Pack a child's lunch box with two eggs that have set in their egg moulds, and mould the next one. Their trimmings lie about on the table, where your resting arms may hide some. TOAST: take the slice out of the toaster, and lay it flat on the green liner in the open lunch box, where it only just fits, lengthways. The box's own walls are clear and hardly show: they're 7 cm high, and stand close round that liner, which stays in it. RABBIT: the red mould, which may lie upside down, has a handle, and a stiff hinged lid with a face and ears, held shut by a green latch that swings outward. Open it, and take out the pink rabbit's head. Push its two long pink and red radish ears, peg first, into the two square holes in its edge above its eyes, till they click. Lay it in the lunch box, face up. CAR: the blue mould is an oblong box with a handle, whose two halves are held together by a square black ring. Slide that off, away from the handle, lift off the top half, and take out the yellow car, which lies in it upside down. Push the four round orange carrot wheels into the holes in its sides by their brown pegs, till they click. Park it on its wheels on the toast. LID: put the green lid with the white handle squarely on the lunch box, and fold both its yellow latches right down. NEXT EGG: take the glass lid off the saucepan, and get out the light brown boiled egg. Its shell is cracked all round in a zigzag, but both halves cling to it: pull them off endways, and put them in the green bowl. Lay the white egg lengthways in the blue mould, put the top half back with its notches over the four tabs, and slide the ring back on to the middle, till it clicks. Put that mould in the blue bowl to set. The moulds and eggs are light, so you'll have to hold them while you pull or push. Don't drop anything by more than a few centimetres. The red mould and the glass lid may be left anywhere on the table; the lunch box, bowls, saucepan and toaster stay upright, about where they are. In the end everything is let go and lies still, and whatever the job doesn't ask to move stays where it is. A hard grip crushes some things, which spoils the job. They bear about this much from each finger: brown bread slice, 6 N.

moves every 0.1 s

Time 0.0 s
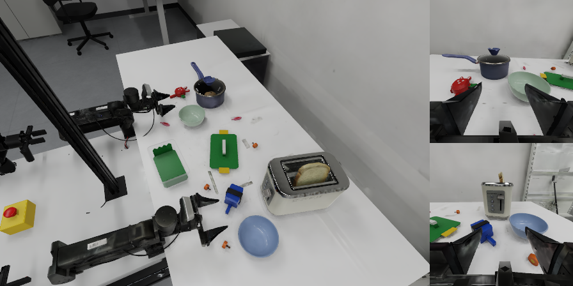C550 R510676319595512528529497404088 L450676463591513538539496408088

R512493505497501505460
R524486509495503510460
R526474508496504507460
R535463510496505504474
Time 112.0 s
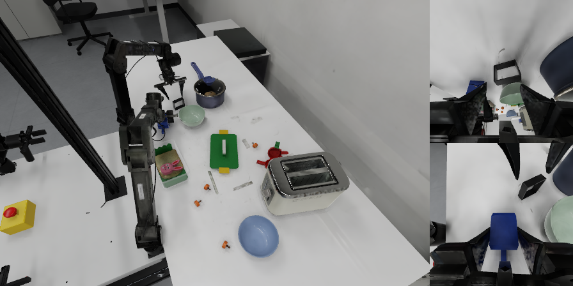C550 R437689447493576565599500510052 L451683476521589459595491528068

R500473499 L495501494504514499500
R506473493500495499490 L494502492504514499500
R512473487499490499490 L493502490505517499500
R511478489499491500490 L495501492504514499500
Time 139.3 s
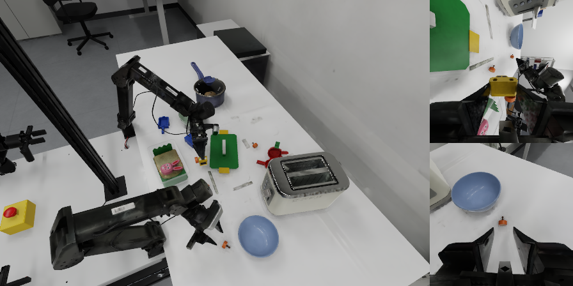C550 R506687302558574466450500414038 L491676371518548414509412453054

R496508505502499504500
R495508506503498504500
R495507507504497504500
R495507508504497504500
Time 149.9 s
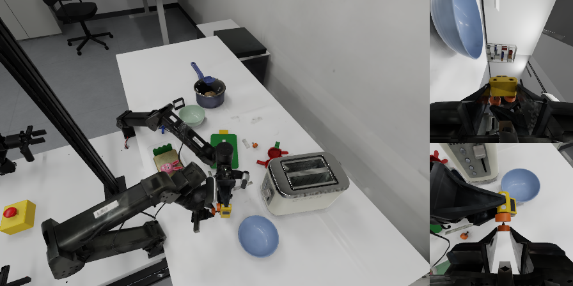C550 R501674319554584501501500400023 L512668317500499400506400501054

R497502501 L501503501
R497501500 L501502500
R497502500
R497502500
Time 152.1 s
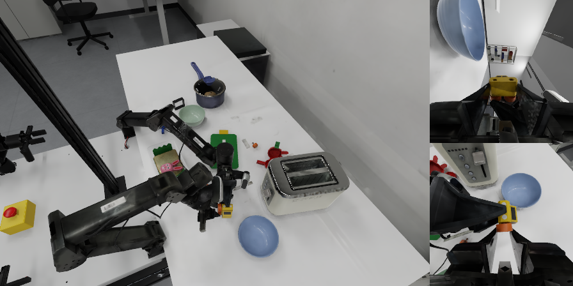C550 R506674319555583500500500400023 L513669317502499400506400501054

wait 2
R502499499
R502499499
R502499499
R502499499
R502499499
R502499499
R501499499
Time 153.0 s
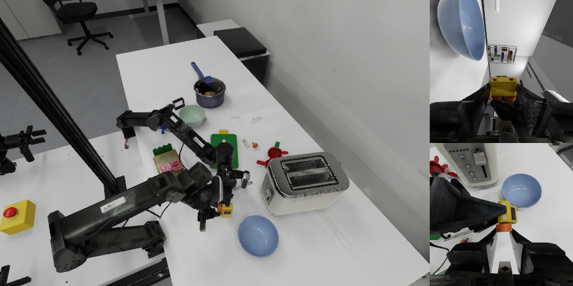C550 R506674320556583500500500400023 L513669318502499400506400501054

hold
hold
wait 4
R501500499500501500516
R501500499500501500516
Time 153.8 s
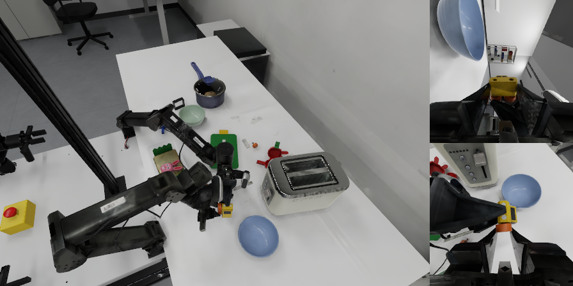C550 R507674319557582499499499400030 L512669318501499400506400501054

R499498499500500500514
R494498504502497502500 L503500500
R487488505502497502500 L503500500
R480480505501497502500 L503500499
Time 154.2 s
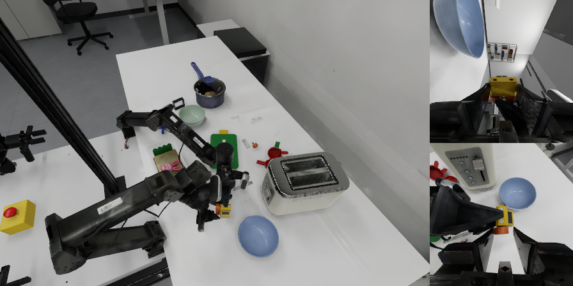C550 R505670319559581498498499400038 L511669317499499400506400501054

R483476508500492504500 L504500500
R489478508498488507500 L503500500
R496484512497484508500 L494503513502498498490
R498490516497482508500 L485506525503497497490
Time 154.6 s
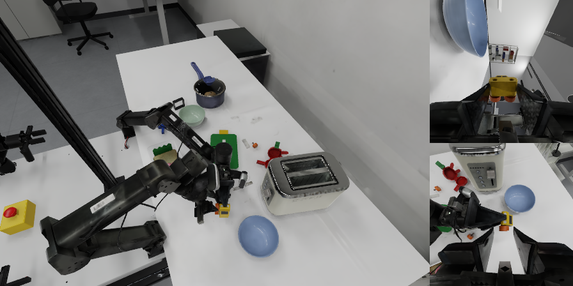C550 R504661321556583502510495401038 L510671320501502400508400498054

R499494516498482507500 L483503529503497495490
R502494520498480507500 L488497530507495491490
R504493524497478507500 L491497531512494489490
R507495528497476507500 L492498535516495488490
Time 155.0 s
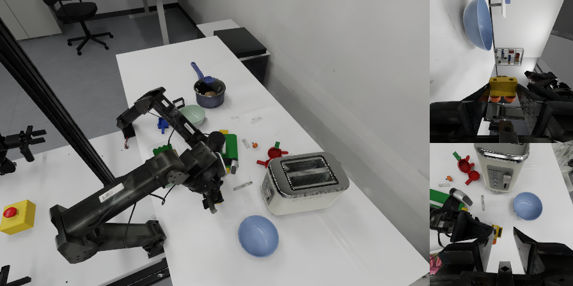C550 R507657326552585508528492404038 L505670330506510401501401490054

R507497529498476507500 L493500539518496488490
R502500522500482506500 L495504527513498492490
R502501522500483505500 L495504527513499494490
R505501525500482504500 L493505532514501494490
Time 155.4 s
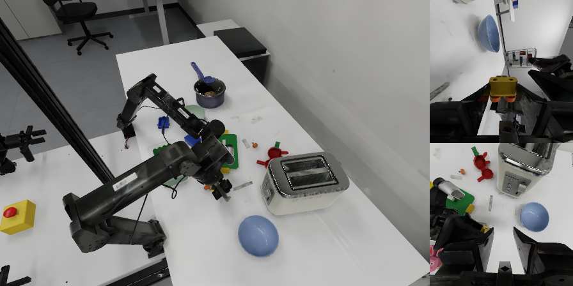C550 R512656334546588514550488414038 L502670343512529405491405470054

R505502525501483504500 L494502532513501494490
R506503527501483504500 L495500534513502494490
R507503529501481504500 L492503535514504495490
R507504529502482504500 L492501535513505496490
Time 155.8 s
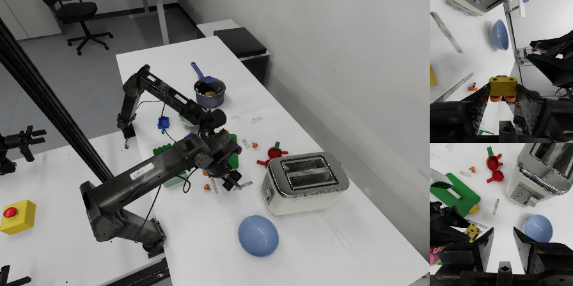C550 R517657342541589519564487424038 L501670355512544411484412455054

R506505529502482503500 L492501537512507495490
R508505530502481503500 L490503537512509496490
R508506530502482503500 L490503537512509497490
R507507532503481503500 L489505537511511498490
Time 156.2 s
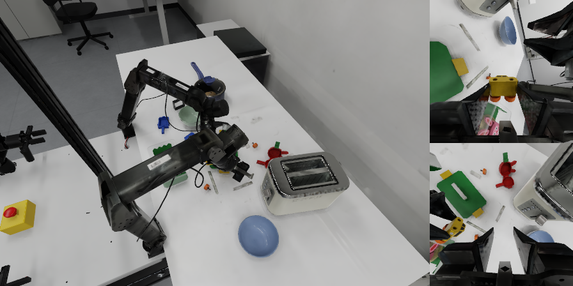C550 R522660350536590525577486437038 L499669369507556417475421444054

R508508533503480503500 L488509537510513499490
R507508532503482503500 L488512534509513501490
R508509532503481502500 L486516533507514502490
R509510535504480502500 L484518533505516502490
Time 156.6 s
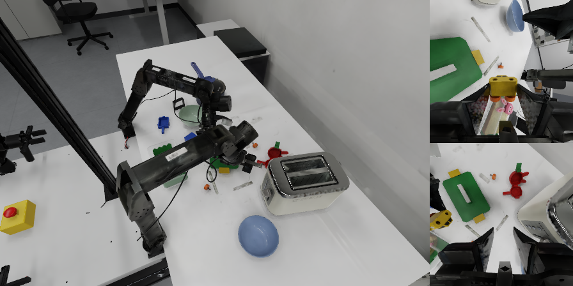C550 R528663359531590531587486453038 L496673382495564424465427441054

R506510531504482502500 L486517528503514503490
R505510529504483502500 L485522521501509502490
R505509529504482502500 L484527515500505502490
R506510531504481502500 L484532515
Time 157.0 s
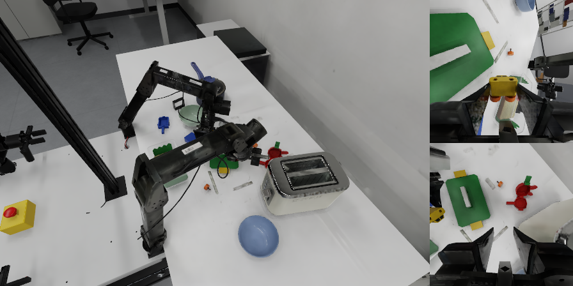C550 R534667368527589536594484469038 L490683390485566427462428442054

R500508523504486503500 L492518510
R502509526504485502500 L497504504
R506512532505481502500 L499496499
R504512529505483502500 L497496499
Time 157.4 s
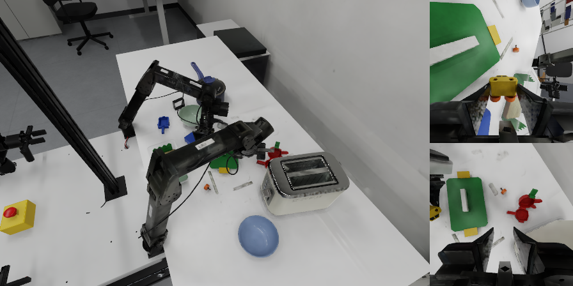C550 R538671375522589541597483485038 L490686393486567427460429442054

R503514529505482502500 L497498499
R506513533506479501500 L497498499
R502512527505483502500 L497498499
R501514526505481501500 L498497499
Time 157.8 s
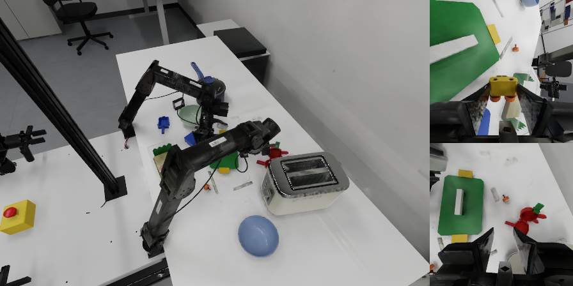C550 R543675383517587546598480502038 L489686392486566427460428443054

R504514531506478500500 L499498499
R505519534507476500500
R502519529507477500500
R497511521506482501500
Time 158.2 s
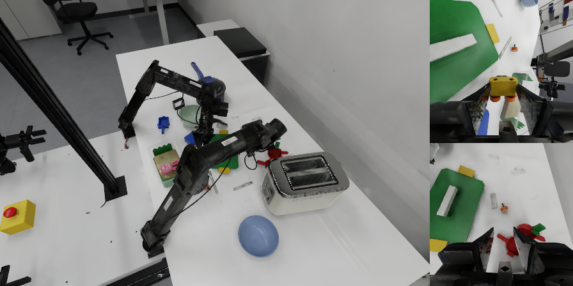C550 R548681392510585552594474523038 L489686392485566426461428443054

R496509519506484501500
R496509517506484502500
R495512516506485503500
R493510512505487504500
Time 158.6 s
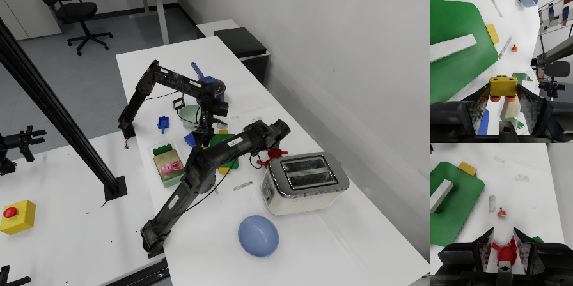C550 R551684396506583556589470535038 L489686392485566426461428443054

R492507511506488503500
R491506510506489503500
R492507510506489503500
R493507511506489503500
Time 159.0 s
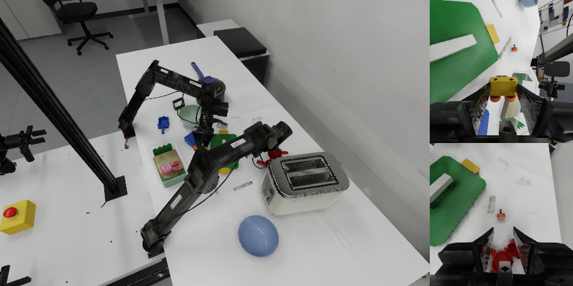C550 R552686399503581559583465543038 L489686392485566426461428443054

R492507511506489503500
R490506509505491504500
R489504506504493505500
R489503505503495506500
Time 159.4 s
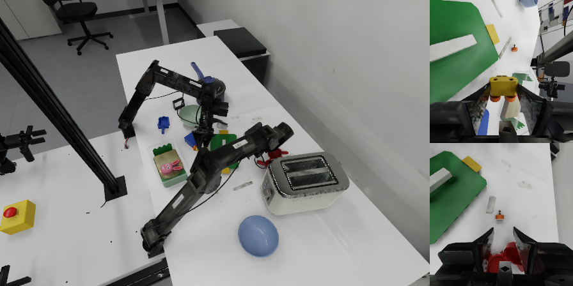C550 R553687400501579561580463547038 L489686392485566426461428443054

R489503504503496506500
R488503504503497506500
R488503504503497506500
R492501504503497505500
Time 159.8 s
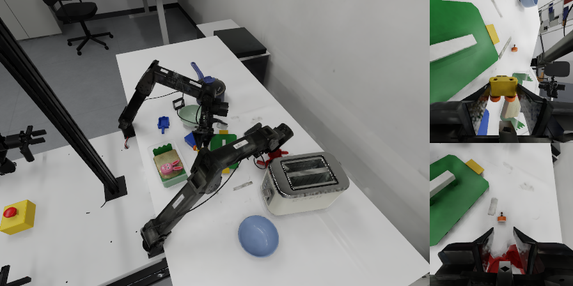C550 R551688401498579562580464548038 L489686392485566426461428443054

R495500503502498503500
R497501501
hold
hold
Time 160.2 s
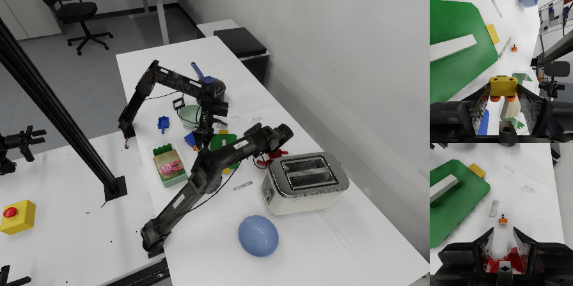C550 R550688401495578563580466549038 L489686392485566426461428443054

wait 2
R499507505500500500495
R498513510500500500495
R499514511
R499513511
